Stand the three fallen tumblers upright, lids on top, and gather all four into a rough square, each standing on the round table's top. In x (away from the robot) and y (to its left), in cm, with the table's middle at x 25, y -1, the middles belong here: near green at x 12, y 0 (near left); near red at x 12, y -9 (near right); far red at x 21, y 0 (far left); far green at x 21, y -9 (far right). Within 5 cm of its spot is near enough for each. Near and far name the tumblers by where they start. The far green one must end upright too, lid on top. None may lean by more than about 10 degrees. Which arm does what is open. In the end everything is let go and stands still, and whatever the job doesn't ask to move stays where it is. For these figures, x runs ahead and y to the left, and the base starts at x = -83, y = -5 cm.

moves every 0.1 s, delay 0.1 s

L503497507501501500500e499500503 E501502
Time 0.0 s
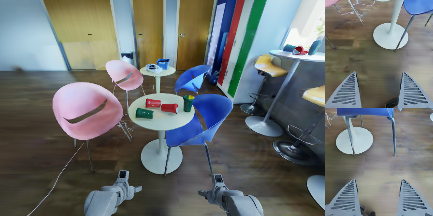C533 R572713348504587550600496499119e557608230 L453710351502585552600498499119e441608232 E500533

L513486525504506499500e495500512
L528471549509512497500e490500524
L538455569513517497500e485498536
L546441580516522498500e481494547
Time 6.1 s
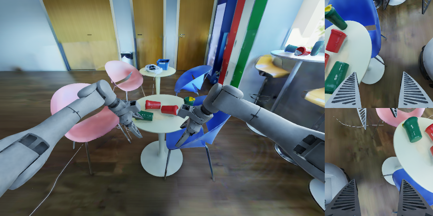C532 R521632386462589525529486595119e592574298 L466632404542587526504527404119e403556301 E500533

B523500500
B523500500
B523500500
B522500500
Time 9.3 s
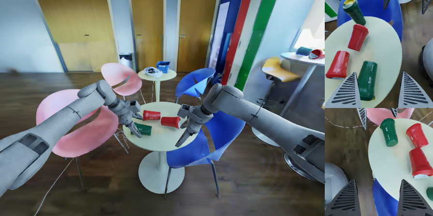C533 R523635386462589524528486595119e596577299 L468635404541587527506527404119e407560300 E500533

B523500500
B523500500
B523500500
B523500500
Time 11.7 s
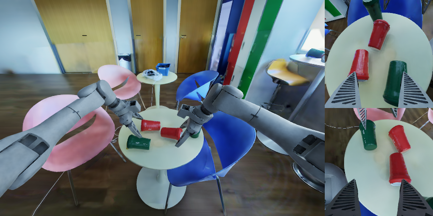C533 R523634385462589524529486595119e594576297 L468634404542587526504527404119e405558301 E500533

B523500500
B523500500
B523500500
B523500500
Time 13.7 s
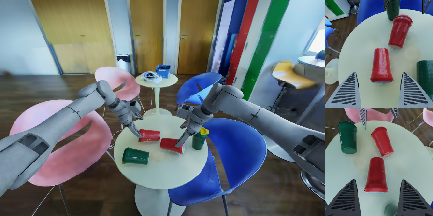C533 R518632384462589524529486595119e589574296 L463632402542587526505527404119e400556299 E500533

hold
hold
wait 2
R498506499 L502505499
R496511499500501499500 L503511499
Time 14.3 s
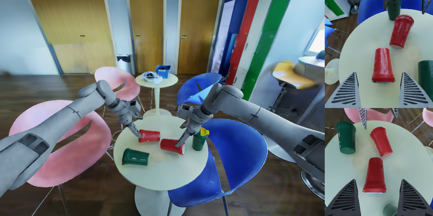C533 R517632383462589524529486595119e589574296 L463632402541587526505527404119e401556299 E500533

R495515499 L504515499
R494515499 L505516499e497494501
R494516498e501501498 L505516499e496491502
R495513498e503500499 L498506503
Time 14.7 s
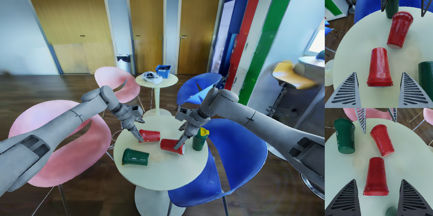C533 R515637383463590524530487595119e587576295 L466638400542587525504526404119e401557299 E500533

R498509504 L501507504
R497511504 L505511502
R494514502 L508513502e502496504
R494514501 L508513502e502495504
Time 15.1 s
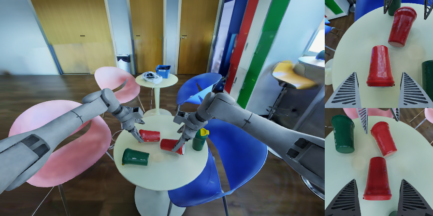C533 R513642383463590525530486594119e586577295 L467644401541587525504526404119e401555300 E500533

R495513502501501500500 L503506506
R495512502 L504506504
R496510501 L506507501
R497508502 L506507502
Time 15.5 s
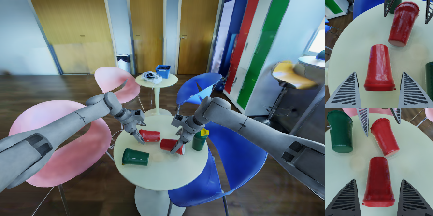C533 R511646384463590525531486594119e584579294 L467646402541587526505527404119e403555301 E500533

R497508502 L506508502
R497508502 L506507502e501495503
R498508502 L505505502e500494503
R498507502 L501500505
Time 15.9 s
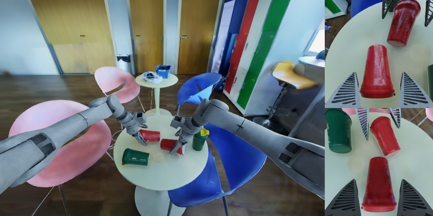C533 R510649384463589525531486594119e583580294 L469650402541587526504526404119e405555303 E500533

R498507501 L502502504
R498506501 L504504502
R498506501 L506503501
R498505502 L505503501
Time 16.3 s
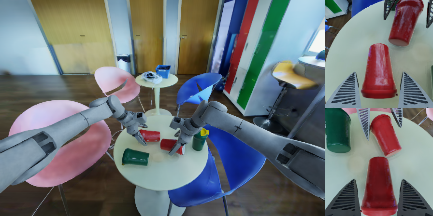C533 R509651385463589525531486594119e582580294 L469651403541587526505527404119e405554303 E500533

R499505501 L504503501
R499505501 L504503501
R499505501 L504502501
R499504501 L503502502e500496502
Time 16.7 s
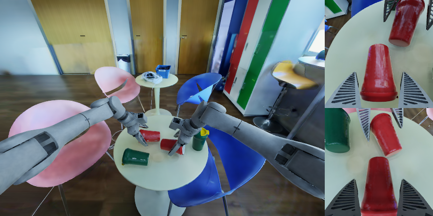C533 R509652385463589525531486594119e581581294 L470652404541587526505526404119e406554304 E500533

R499504501 L503502502e500495502
R499504501 L502499503
R499504501 L501500502
R499504501 L502502501
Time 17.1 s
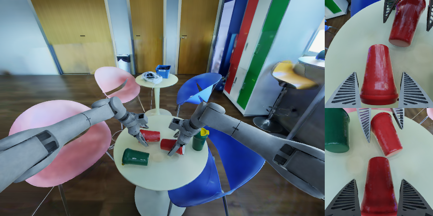C533 R508653385463589525531486594119e581581294 L471653404541587526505527404119e407554305 E500533

R499504501 L503502501
R499504501 L504502501
R499504501 L504502501
R499504501 L504501501
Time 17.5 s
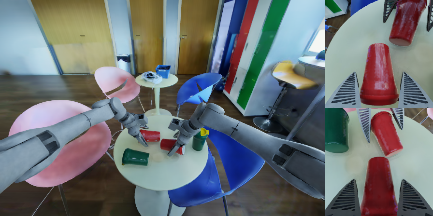C533 R508654386463589525531486594119e580581294 L471654404541587526505527404119e407554305 E500533

R500503501 L504501501
R500502500 L503500501
R500502500 L503499501
L503499501
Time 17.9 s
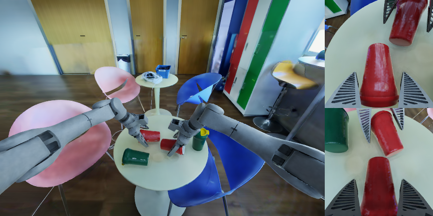C533 R508654386463589525531486594119e580582294 L471654404541587526505527404119e408554305 E500533

L503500501
hold
hold
hold
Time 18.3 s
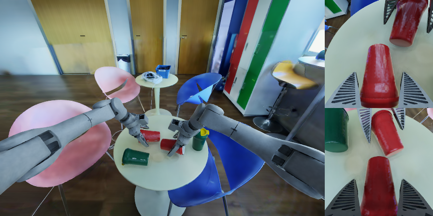C533 R508655386463589526531486594119e580582294 L472654405541587526505527404119e408554305 E500533

hold
R500500500500500499493 L500500500501499500493
R500500500500500499493 L500500500501499500493
R500499501500500500485 L499501499500500500485
R501499501500500500485 L499500500500500500485
R501499501500500500485 L500499500500500500485
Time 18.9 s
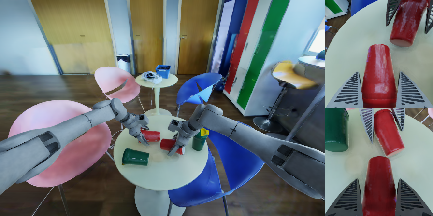C533 R508655386464590525530485594097e579582294 L471654405541587527505527404096e407554305 E500533

R501499501500500500485 L501499499500500500485
R501500500500500500485 L500499499500500500485
R501500500500500500485 L499500500500500500493
R500500500500500500493 L499501500500500500493
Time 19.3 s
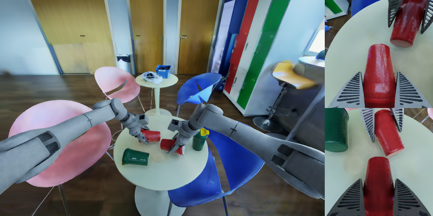C533 R508655386464590526530485594088e580582294 L472654405541587527505528404094e407554305 E500533

R500500500500500500493 L500500500500500500493
R500494500500500500493 L500494500
R500488499500499500490 L500488500
R500484500 L500484501501501500490
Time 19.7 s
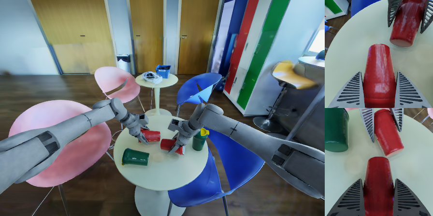C533 R508653386464590525530485594088e580581294 L472652404541587527505527404094e407554304 E500533

R500483501501499500490 L500483501
R499484500502498500490 L499484501
R499489500 L499488501501500501490
R500490500504495499490 L500489501504503502490
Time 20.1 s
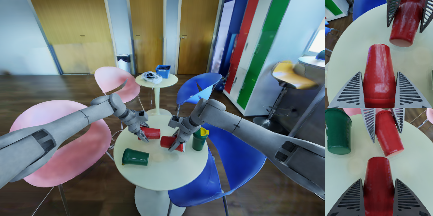C533 R508647386463589526528484595088e582579295 L472647404541587527504528404094e404552304 E500533

R500488499506491498490 L500488501507507503490
R500492499505493498490 L498493502506505502490
R501496500 L498499501502502501490
L499501501e500496502
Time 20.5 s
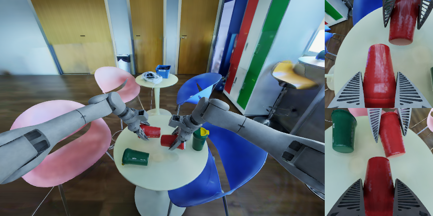C533 R508644386463588528520478595088e585578294 L472644404542586530498534406094e402551302 E500533

L499500502
L499497504
L499498503
hold
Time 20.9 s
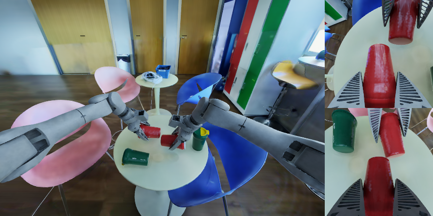C533 R508644385463588528520478595088e586578294 L472644404541586530497534406094e402551303 E500533

hold
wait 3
R500496500505494498490 L501496500505504502490
R500492499509487497490 L502491500510509505490
R501490497511484496490 L503492498511511506490
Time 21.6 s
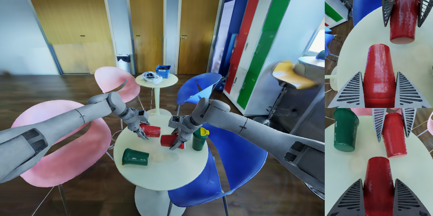C533 R508643385462587531511471595088e589577293 L472642405540585534491540409094e401550302 E500533

R503491496512485495490 L503493498511511506490
R503492495512485495490 L503494498511511506490
R503494494512485495490 L504495498511512507490
R503497494512485494490 L505496498511511507490
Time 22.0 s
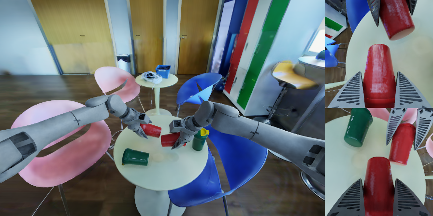C533 R508639384461584538488455588088e597575289 L474639405539583541473552419094e397549299 E500533

R503498493512485494490 L506496497511511507490
R503499492512485494490 L506499497511511507490
R503500492512485494490 L506500497510511508490
R503501492511486493490 L506500497510510508490
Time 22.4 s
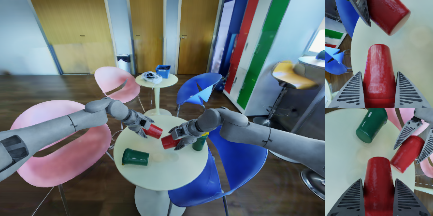C533 R509638381459580544465442574088e604573284 L475638404537580548455560434094e395549297 E500533

R503501492511486493490 L506498499511510508490
R502500493512486493490 L506499498511510508490
R503499494512486492490 L506500497510510508490
R503500492512487492490 L507500497510510509490
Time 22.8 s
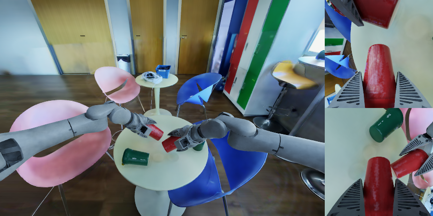C533 R510639379459577549445436554088e609571279 L477638404535576555440563451094e393549295 E500533

R502499493512487492490 L506500498510510509490
R502500492512487492490 L507499498510510509490
R502500492512487491490 L506498499510509510490
R503501492512487491490 L508498499510509510490
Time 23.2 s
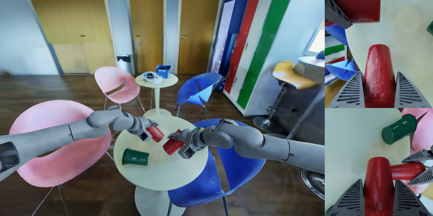C533 R511638376458572556429436530088e613568275 L479638404532573561426559469093e393549295 E500533

R502501492512487491490 L508497499510509510490
R503502492511488491490 L508497498510509510490
R502501492511488490490 L507497499510509510490
R502501492512488490490 L507498499510509510490
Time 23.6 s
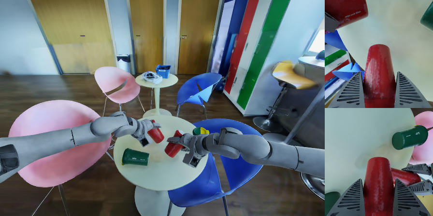C533 R512638374457567560418444505088e616567271 L481638403529568567414550487093e394550295 E500533

R502501492512489490490 L507498499510508510490
R503502491511489490490 L508498498509508511490
R502502491511489489490 L508498498509508511490
R502502492512489489490 L508497499509508511490
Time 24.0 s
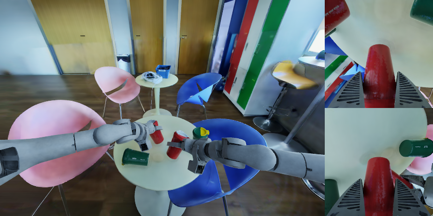C533 R513637372457562565411458481088e618566268 L483638403527563573407536503093e395551296 E500533

R502503493512490489490 L507498499509507512490
R502505493511490489490 L507498499509507512490
R502505493511490488490 L508499499509507512490
R502506494512491488490 L506500500509507512490
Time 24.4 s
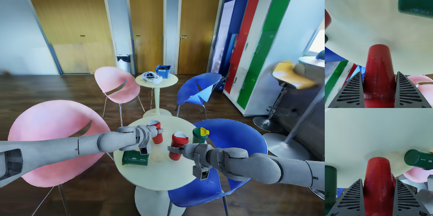C533 R513638370457557570410479462088e619565265 L485638403524558578403518517093e397552297 E500533

R501507495512491488490 L506501499509507512490
R501509496506495493490 L504501500506504508490
R501509499502498497490 L502502501502501503490
R501508500 L501501502501500502490
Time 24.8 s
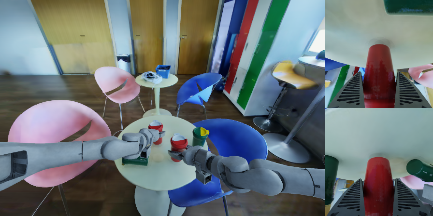C533 R514640369457554572412494452088e619566263 L486639402523554581403506524093e398554298 E500533

R500508499501499499490 L501502501
R500506499 L501501501502501501490
R499505500 L500501501
R499505500501500499490 L501502500
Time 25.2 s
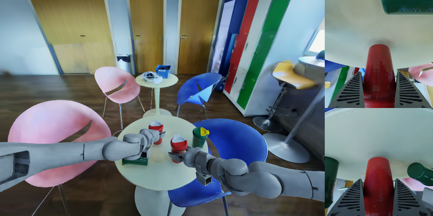C533 R514642368457554572413495451088e619567263 L486640402523554581403503525093e399554299 E500533

R499504500 L500501501501500501490
R501504500 L501501501
R502504501
R501504501501500499490 L501500501
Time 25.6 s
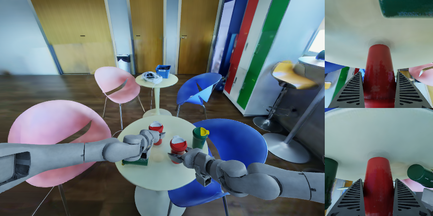C533 R514644368457554573413497451088e618568263 L486641403522554581403503525093e399555299 E500533

R500503500 L501501500501500501490
R500504500
R501504501 L501501500
R501503501501500500490 L500501501501500501490
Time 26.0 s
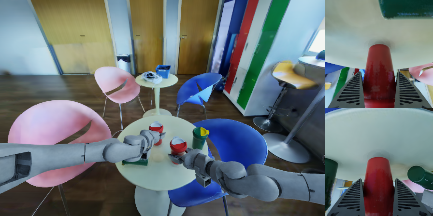C533 R514645368457553573413498450088e618568263 L486642403522554581403502525093e400555299 E500533

R500503500
R499504499 L500501500
R499503500500499500490 L501501500501500501490
R500503500 L501501500
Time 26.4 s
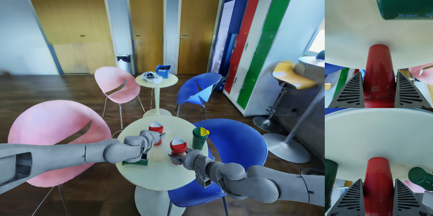C533 R513646368456553573414499450088e618569263 L486642403522553582403501526093e400555299 E500533

R501502501
hold
hold
hold
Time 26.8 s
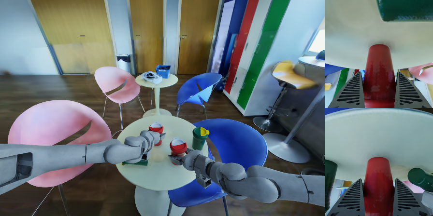C533 R514646368456553573414499449088e618569263 L486642403522553582403500526093e400556299 E500533

hold
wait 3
R499500499500500499533 L500500500501501500528
R499500499500500499533 L500500500500501500528
R500500500500500500521 L499501500499500500519
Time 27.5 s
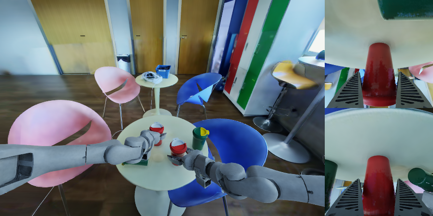C533 R513646368457553573414499449116e618569263 L487642403522552582403500526116e400556299 E500533

hold
hold
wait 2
R503497496 L499497495
R506493492 L498493491
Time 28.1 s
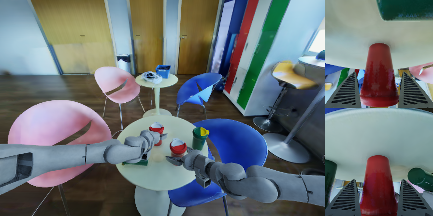C533 R514646368456553573414499449118e618568262 L486642402522553582403500526119e400555298 E500533

R506491489 L498491488
R507492489 L497490488
R507492489 L497491488
R507492489 L497491488
